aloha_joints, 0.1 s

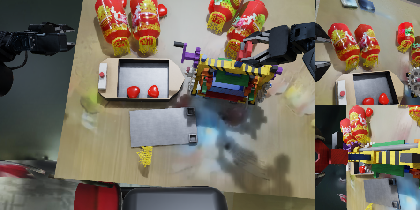R joints -70 -65 70 -97 137 -26 -61, 501 -226 363, 12 70 -71, -99 15 -2, 50. L joints -47 58 -50 -85 4 3 -55, 577 284 293, 43 -50 -75, -87 1 -50, 32. Camera 155 20 1162, 24 0 -97, 0 -100 0
[-0.828, 1.011, -0.868, -1.488, 0.064, 0.048, -0.961, 0.30, -1.226, -1.135, 1.228, -1.696, 2.398, -0.460, -1.063, 0.47]

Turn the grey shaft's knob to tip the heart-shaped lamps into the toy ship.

[-0.828, 1.011, -0.868, -1.488, 0.064, 0.048, -0.961, 0.30, -1.216, -1.136, 1.232, -1.693, 2.399, -0.453, -1.058, 0.06]
